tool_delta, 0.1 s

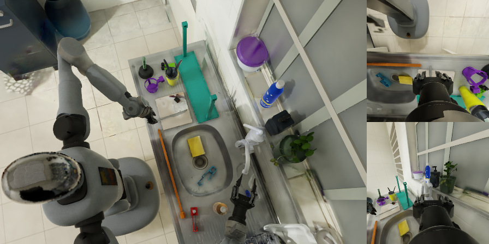R 261 1067 81, 35 26 90, 93 0 -36, 51. L -160 1383 434, 24 97 9, -33 0 94, 41. Camera 1444, 0 96 29, 100 0 0

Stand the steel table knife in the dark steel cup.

R500496491501500500499 L500500500500500500499
